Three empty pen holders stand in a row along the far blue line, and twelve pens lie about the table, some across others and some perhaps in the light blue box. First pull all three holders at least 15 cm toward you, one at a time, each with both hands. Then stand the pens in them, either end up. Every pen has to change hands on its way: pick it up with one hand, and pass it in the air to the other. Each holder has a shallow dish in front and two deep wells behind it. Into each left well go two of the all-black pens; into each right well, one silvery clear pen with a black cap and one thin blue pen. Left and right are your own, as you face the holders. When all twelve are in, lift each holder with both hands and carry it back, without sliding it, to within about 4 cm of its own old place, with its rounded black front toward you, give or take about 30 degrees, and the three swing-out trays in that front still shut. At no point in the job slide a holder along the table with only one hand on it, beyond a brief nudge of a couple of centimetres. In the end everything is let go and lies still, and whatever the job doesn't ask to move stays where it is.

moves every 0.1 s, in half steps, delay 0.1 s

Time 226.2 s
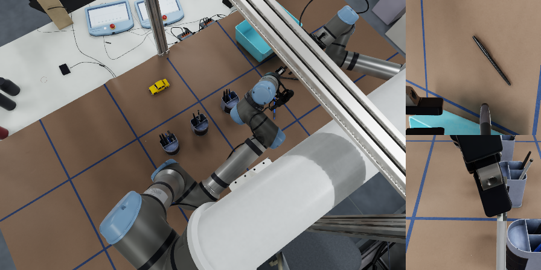C572 R601765413441571461445500584031 L583759405533572561435564459007

L323604569433510575493
L301586556424508573493
L297558535424506564493
L315530516430502551493
L355510502445500535493
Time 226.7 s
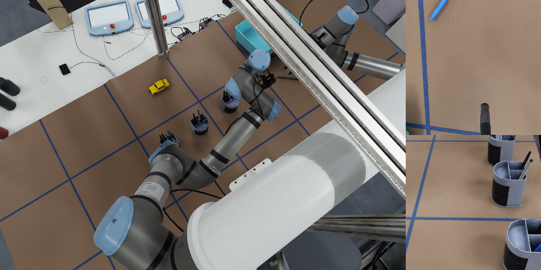C572 R601765413441571461445500584031 L557774415504595532417521448007

L403498498462498521493
L446494497477498512493
L473494498488500505493
L487494500495500503493
L496494502
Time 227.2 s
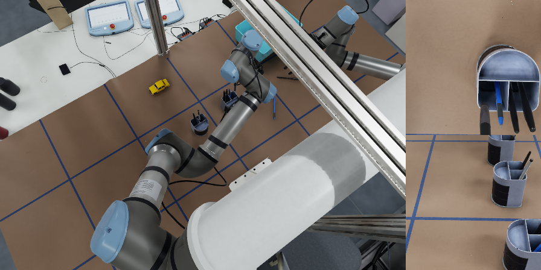C572 R601765413441571461445500584031 L543775415492599513416500446007

L499496502
L502496501
hold
hold
R501506506500502497500
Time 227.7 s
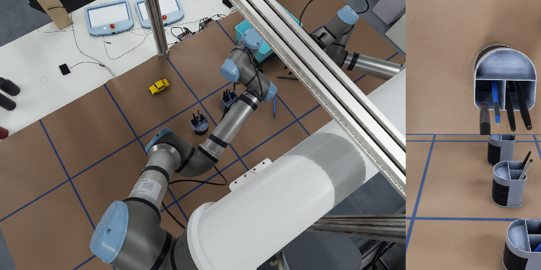C572 R601765413441571461446500584031 L542775415491599512416499446007

R502524520499512492500
R508552540501524480500
R520586566503540468500
R543622590504552454500
R573650607507562441500
R609672619512568429500
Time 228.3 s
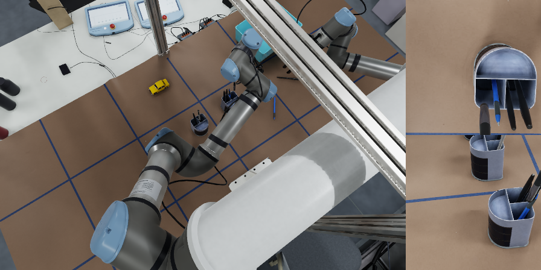C572 R603774420445578470459506591031 L542775415491599512416499446007

R649682621515570422500
R629642591513552438500
R654634583514548433500
R669620575515544435500
R681610567515540432500
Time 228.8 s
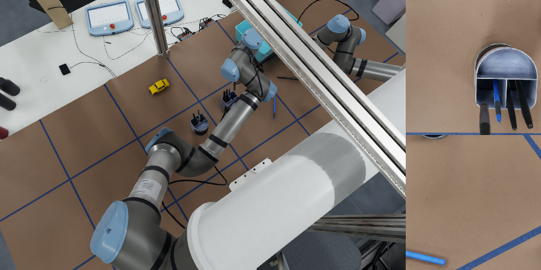C572 R621798436469595490492508599031 L543774415491599512416499446007

R677594556515536437500
R646568540511526449500
R600544526508516465500
R561524514505510478500
R532512506503504490500
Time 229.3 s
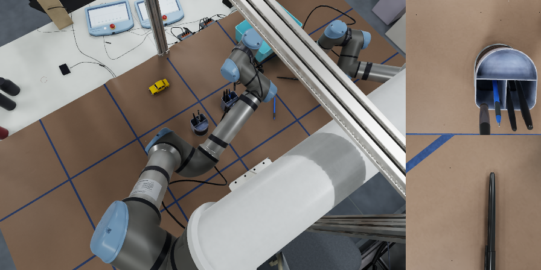C572 R644810444497600499511501599031 L542775415491599512416499446007

R516506503
R507502501
R503502500
R501500498
hold
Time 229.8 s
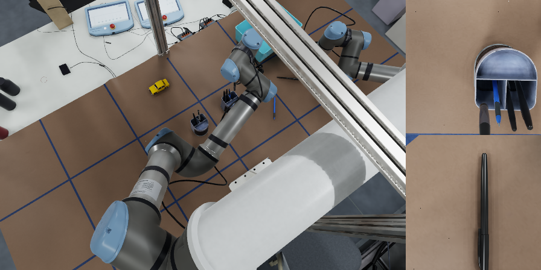C572 R647812445500600500512500599031 L542775415491599512416499446007

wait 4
R493508502 L500510500
R487518503 L501522498
R482526503 L503532497
R476532504 L504540495
R475536502 L504544495
R473536504 L504546495
R473538504 L504546493
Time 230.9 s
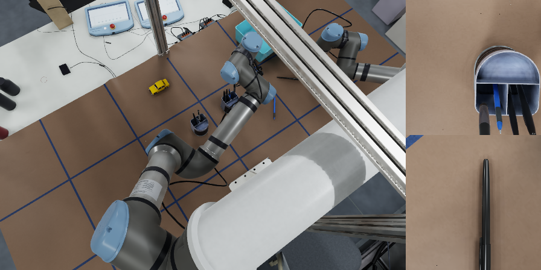C572 R644815445500600500512500599031 L543779415491599512416499446007

R473538504 L504546493
R473538504 L504546493
R473538504 L504546493
R473538504 L504546495
R472538503 L504546495
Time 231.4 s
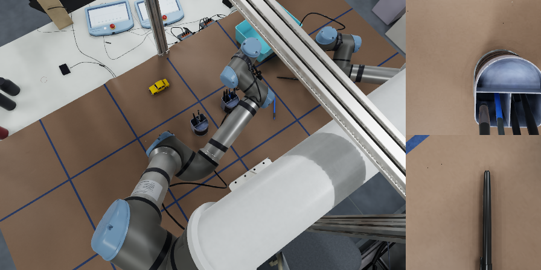C572 R641820445500600500512500599031 L543785414491599512416499446007

R472538503 L504546495
R472538503 L505548494
R473538504 L505548494
R473538504 L504548493
R473538504 L504546493
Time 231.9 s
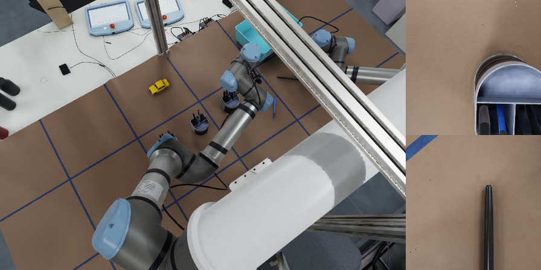C572 R637825445500600500512500599031 L544792413491599512416499446007

R475538502 L504546493
R476540504 L502546494
R477540502 L504546495
R482542503 L504546495
R486544501 L505548494
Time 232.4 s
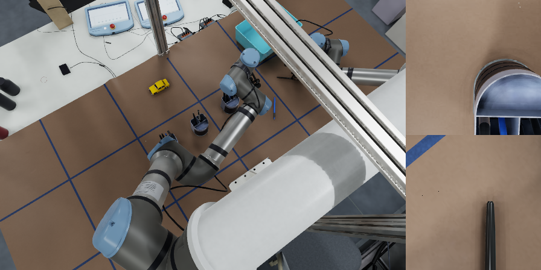C572 R633832446500600500512500599031 L544799412491599512416499446007

R490542502 L505544494
R494540501 L504542495
R496530502500500500485 L503530497
R499520502500500500485 L503520497
R499512502500500500485 L501512498500500500514
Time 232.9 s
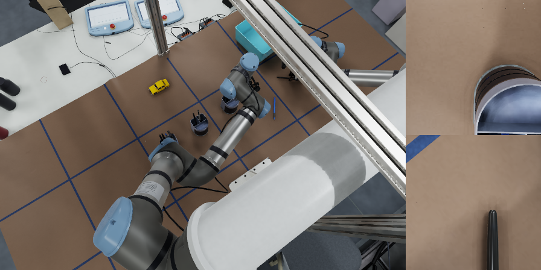C572 R631837446500600500512500599031 L545805411491599512416499446007

R499506502 L501506498500500500509
R499504502500500500489 L501504498500500500509
L500502500500500500509
R499502502500500500483 L500502500500500500507
R500500500500500500483
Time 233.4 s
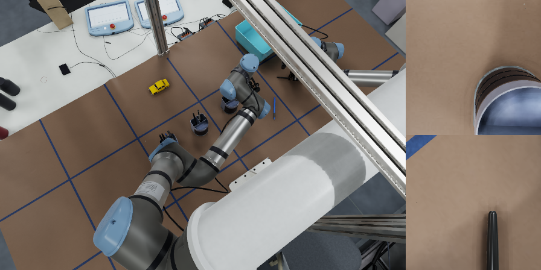C572 R631838446500600500512500599016 L545806411491599512416499446019

R500500500500500500485 L500500500
R500498500500500500486
R500486500500500500491 L500488500
R500474500500498500491 L500478500
R492448494498492509491 L500458500
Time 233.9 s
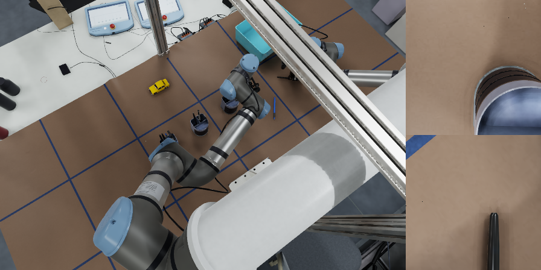C572 R631838446500600500512500599009 L545806411491599512416499446016

R488426490496484517491 L500438500
R464404468494478526491 L500418500505500494520
R441386452492472532491 L502402501510498490520
R420376431492470535491 L509392489518498484520
R404368418491468536491 L510392475523496478520
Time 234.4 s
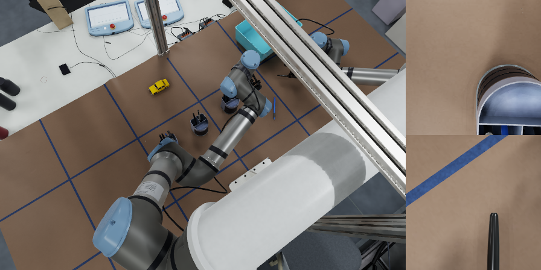C572 R627827443490600498504503600009 L546798410493599514416502446021

R423398433493476528491 L509416476520496483511
R417396428493476528491 L512414466522496479500
R412392425493476528491 L518412460525496476500
R403382417492474532491 L522402451527496473500
R392372408492472535491 L526396444530496470500
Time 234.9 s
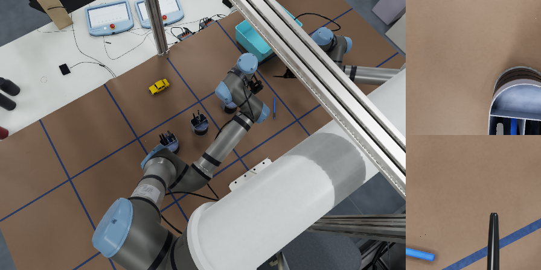C572 R614811432476597491489506599009 L547784406503597525418516446036

R415398427494478529491 L523418454523498478500
R413396426494476529491 L524416452525496476500
R410392423494476529491 L525412451525496476500
R400380417493472530491 L527404445527496473500
R418404432494478526491 L521422455522496479500
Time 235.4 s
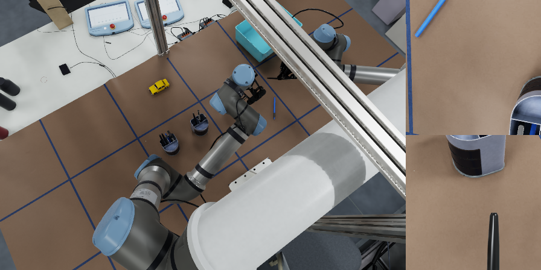C572 R600794420462591484476507597009 L551771399514591538422534447036

R415398427494476526491 L523418454525496476500
R410394423494476529491 L522414451525496476500
R401382416492472532491 L526404446527496473500
R393372409492470535491 L528396440530496470500
R417398428493478528491 L523416454525498476500
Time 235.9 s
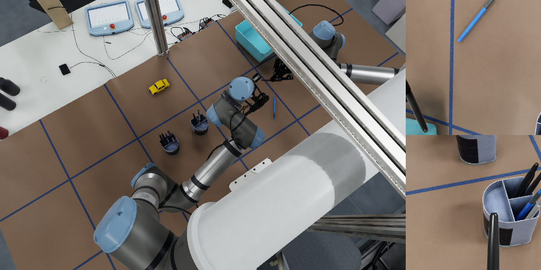C572 R587781410453585476464506593009 L554760392523584548428548451036

R416394426493476528491 L522414451525496476500
R427406434494476529491 L519424458526496475500
R430412437493474530491 L519428461527496473500
R447434454495478525491 L513446472522496479500
R467458470496484517491 L510462482516498484500
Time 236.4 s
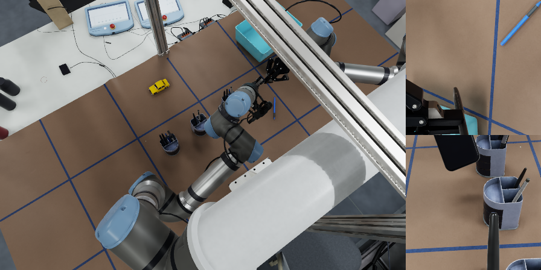C572 R574765399444576466451503587009 L558747385533573560436564457036

R482476485498492512491 L506478489509500492500
R492488494498496506491 L502486494505500494500
R497494497 L503492497
L501494498
hold
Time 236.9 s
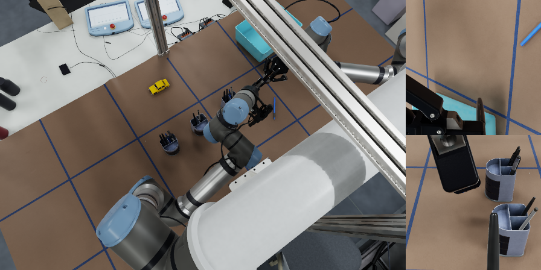C572 R570760395441571461446500584009 L559743383537567565441571461036

hold
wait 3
R499496494 L501506506
R497492487 L503512513
R494486482 L506516518
R492482478 L508518522
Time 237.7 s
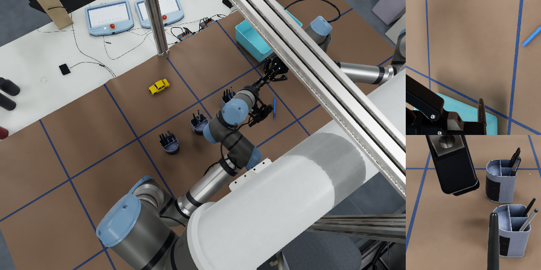C572 R570759395441571461446501584009 L559743383537566565441571461036

R489480475 L509518523
R488478477 L509520523
R490482481 L507514519
R493486486 L506510515
R495492491 L502506510
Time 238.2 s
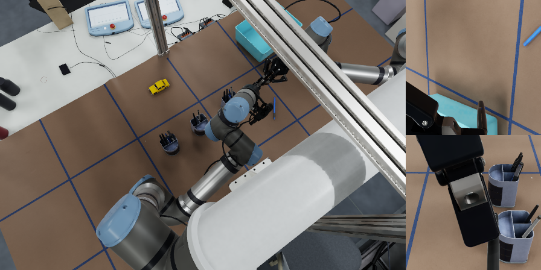C572 R569756392441571461446501584009 L561746386537566565441571461036

R498496493 L502502507500500500464
R498498496 L499500504500500500464
R498498496 L499500504500500500464
hold
L499500502502500501473
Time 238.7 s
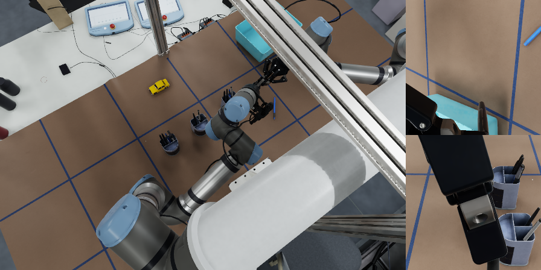C572 R568756391441571461446501584009 L561747387537566565441571461019

L499500502500500500490
R500500500500500500523 L500498500500500500493
R500500500500500500523 L500498500500500500493
R501500498500500500523 L500498500500500500493
R501500498500500500523
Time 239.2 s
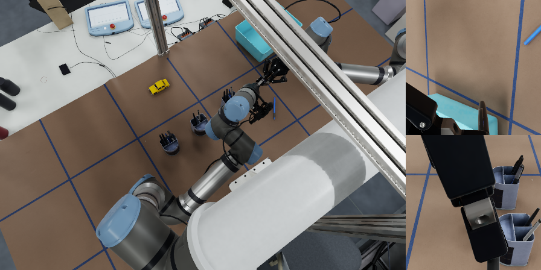C572 R568756391441571461446500584010 L561747387537566565441571461007

R511490506500500500519 L492490494
R518480512 L483480489
R529468521 L474468481
R536460525 L465460476
R531466523 L470468480
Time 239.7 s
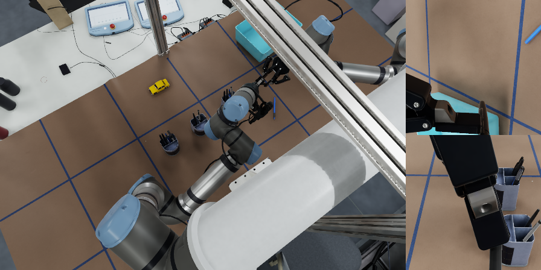C572 R570753392441570461445500584032 L559744386537566565441571461007

R523476516 L477478484
R514486511 L486488489
R508494506 L492496494
R505498504 L495500496
L497502497
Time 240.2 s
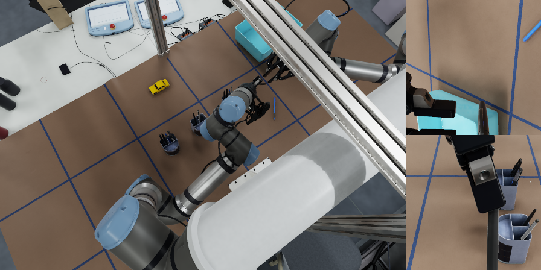C572 R573750394441570461445500584032 L556741384537566565441571461007

hold
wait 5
L487510503498500506493
L451540506491502521493
L394582509480502540493
L327622505465504562493
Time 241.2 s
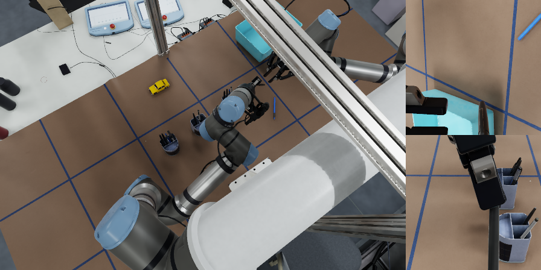C572 R573750394441571461446500584032 L555742384537567564440570461007

L264652494450506576493
L299624492456504562493
L266624472448504563493
L248612453440502560493
L297584457452502546493
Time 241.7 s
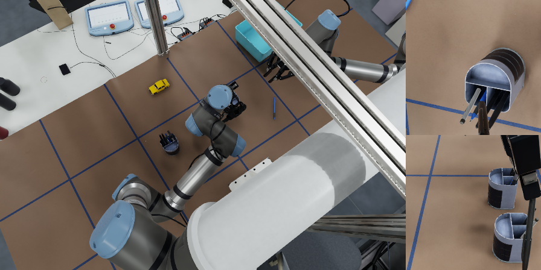C572 R573750394441571461446500584032 L525762384511588546420535451007

L290574443447500542493
L310558439451500535493
L341544444459498528493
L387528458469498519493
L429516473480498512493
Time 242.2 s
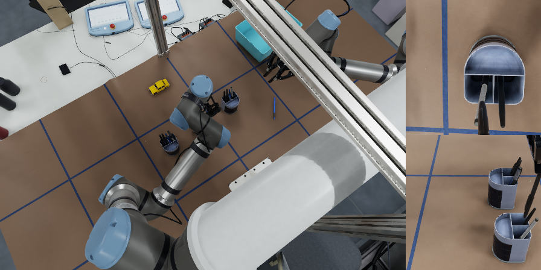C572 R573750394441571461446500584032 L495773376490597522416504446007

L463508485489500507493
L481504492495500503493
L490502497
L496502499
hold
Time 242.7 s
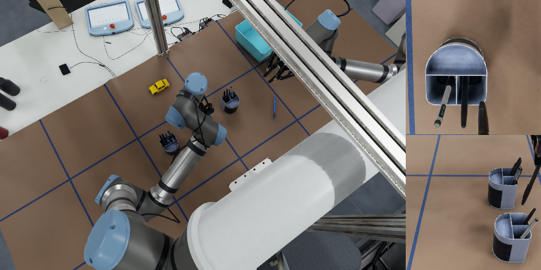C572 R573750394441571461446500584032 L489774373487598516416497446007

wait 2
R499502502503498500500
R499510504506498499500
R500524510510496498500
R499542517515494497500
R499560523522490495500
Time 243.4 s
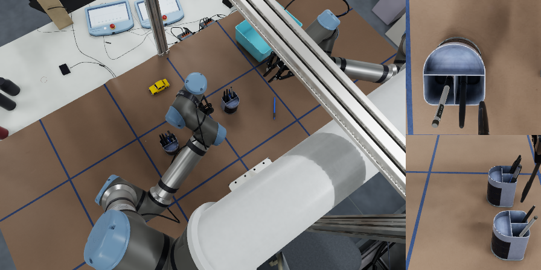C572 R573751395441572462445499583032 L488774373486598515416497446007

R504580529529486493500
R509598536535482490500
R517614542540476486500
R527628546545472483500
R539638547549466478500
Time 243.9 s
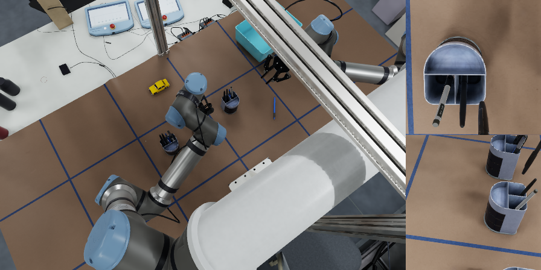C572 R573763399447579470438488578032 L488774373486598516416497446007

R550646549550460474500
R564648548550456471500
R577648548548450467500
R588646547545448464500
R596640543542444462500
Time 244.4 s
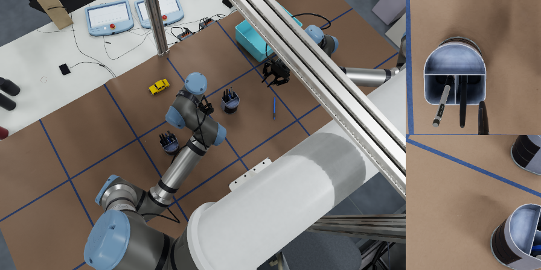C572 R581784407463591482422480559032 L488774373487598516416497446007

R602630540539444459500
R604618537533444460500
R603604533529446462500
R598590529525450464500
R586574525520456467500
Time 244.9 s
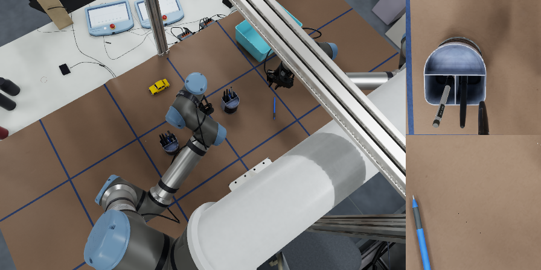C572 R595803413485599494405488530032 L488774373487598516416497446007

R573558519514464473500
R554542513509474479500
R536526509506484487500
R522516505504490493500
R513510503501496496500
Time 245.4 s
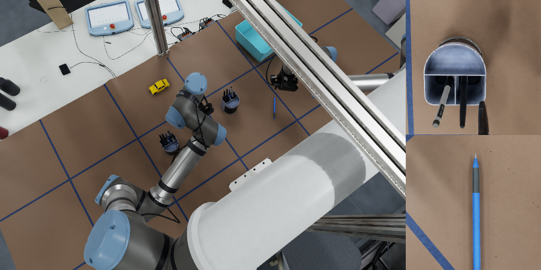C572 R605811415499600499401499513032 L488774373487598516416497446007

R507506501
R506504499
R503502500
R503502500
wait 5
R498508493 L502510501
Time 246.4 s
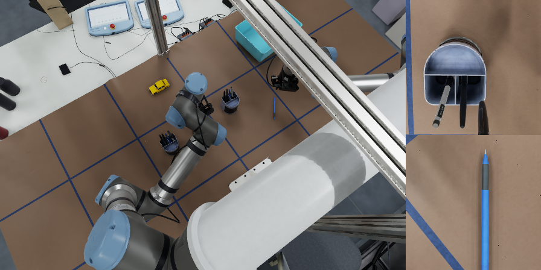C572 R606812416500600500401500511032 L488774373487598516416497446007

R497516487 L503520503
R497524482 L505530504
R497528479 L503538503
R498530477 L503542500
R499532476 L503544500
R498532475 L504546498
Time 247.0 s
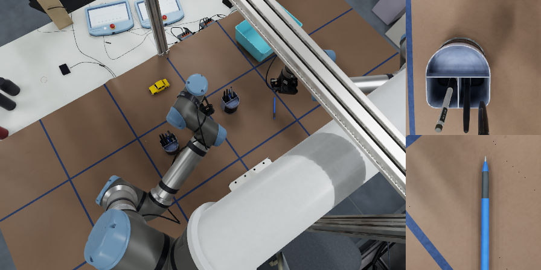C572 R606815413500600499401500512032 L489778374487598516416497446007

R498532475 L503546497500498500493
R498532475 L501546496
R498534475 L502546494
R498534475 L501546493
R496534476 L501546493
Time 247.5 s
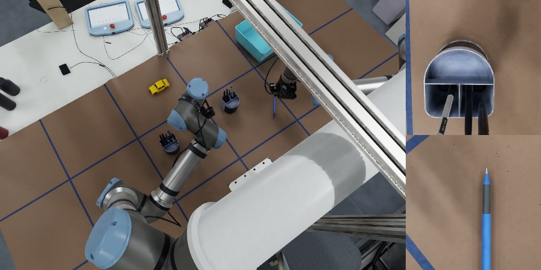C572 R606819409500600499401500511032 L490783374487598516416498446007

R496534476 L501548493
R496532476 L501548493
R496532476 L501548493
R495532475 L501546493
R495532475 L502546494
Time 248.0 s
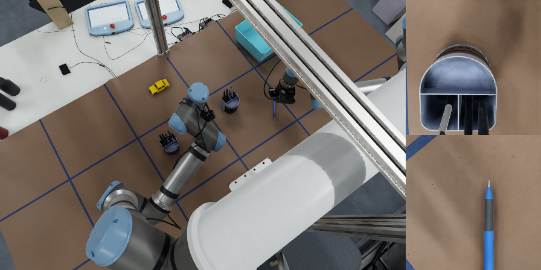C572 R606825405500600500401501512032 L490790373487598516416498445007

R495532475 L502546494
R495534475 L501546493
R496534476 L501546493
R495534478 L502546491
R495536481 L502546491
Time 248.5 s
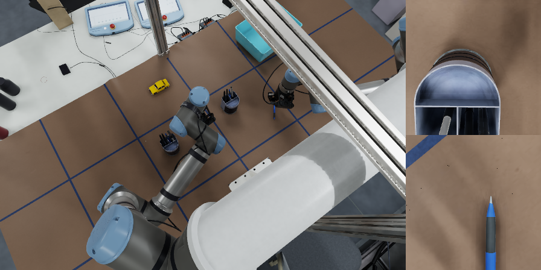C572 R605830401501600500401501512032 L491796372487598516416498445007

R494536485 L502546491
R496538489 L501546493
R495536493 L501544493
R495534496 L501540493
R497524497502500501481 L499530494
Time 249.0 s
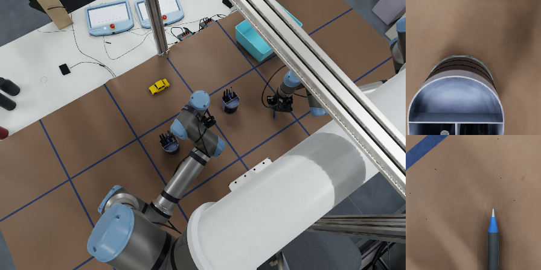C572 R605836399501600500401501512032 L492803371487598516416498445007

R496516499502500501481 L498522496
R497508500502500501481 L498514496499498502514
R497504500 L497510497499498502509
R497502500500500500485 L498506499499500502509
L498504499500500500509
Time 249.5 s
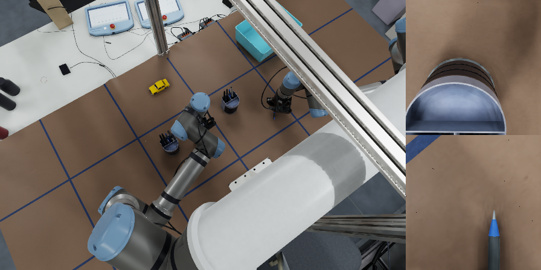C572 R605838399500600500401500512012 L492805371487598516416497445009

R497500500500500500487 L498502499500500500506
R497498500500500500487
R497498500500500500489
R500498500500500500491
R500484500499502502494 L500488500
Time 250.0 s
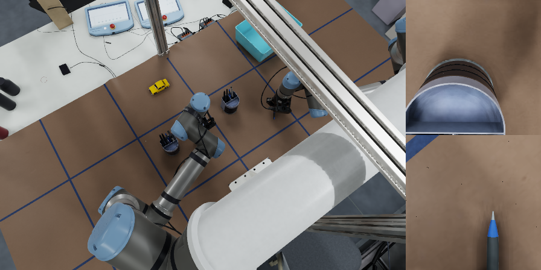C572 R605839399500600500401500512006 L492806371486598516417497445016

R500470500497504503494 L500476500
R489440494487514510494 L500454500
R482418490479526513494 L500434500
R457392477469536519494 L509412502506500492520
R433372465464542522494 L520396501513498485520
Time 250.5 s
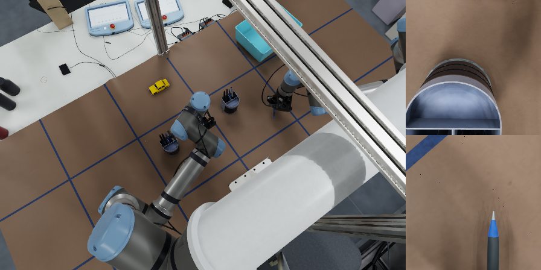C572 R603833399497600496401498517006 L492802370486598516417497445016

R410358455462546523494 L555386496523498475520
R397350449461546525494 L586382490530496467520
R416382457469536519493 L577408491526498472512
R413380454469536519493 L598408485528498469500
R410378455468536520493 L613406482530498467500
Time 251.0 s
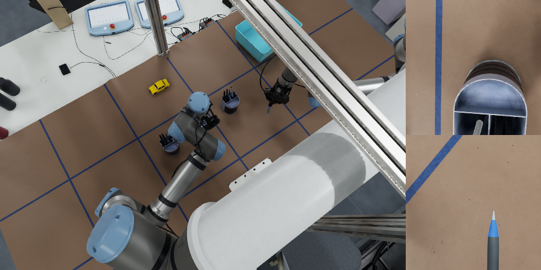C572 R591813393483596480408492539006 L500786370498597526418513445036

R400366448467540522493 L630396481532496464500
R391356446462544523493 L643388478537496461500
R415386458470534517493 L613410482528496469500
R414382457469536519493 L616408482530498467500
R410378455469536519493 L619404482531498466500
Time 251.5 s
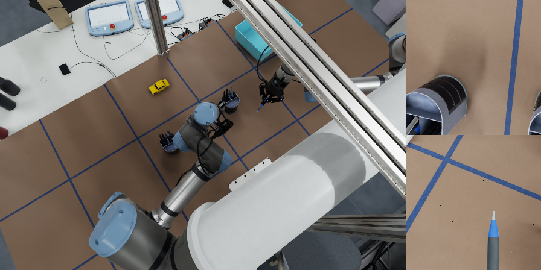C572 R577795386468590469419491558006 L518772367514590542423536448036

R401366450467540522493 L632394479533498463500
R391354446462544523493 L643386478536496460500
R416384457469534519493 L612410481528496469500
R427400463469536519494 L596420484530496467500
R437414469468538520493 L583430488531496466500
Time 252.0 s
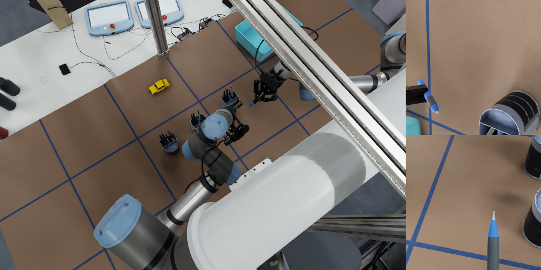C572 R563776379452580463433495574006 L537758364528578556432557454036

R455438479474530515493 L559450492524498474500
R470458483483522512493 L539466493518498481500
R485478490489512507493 L521480497510500488500
R492490494495506503493 L510488498505500494500
R497496497 L506492499
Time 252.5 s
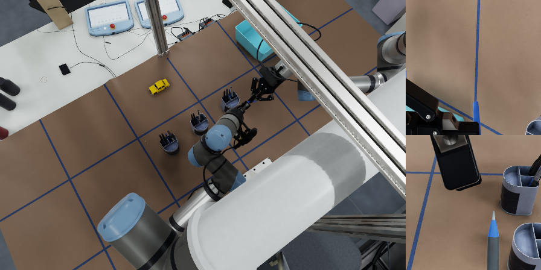C572 R556768376442572462444499583006 L545751363536568564440569461036

L503496500
hold
hold
hold
hold
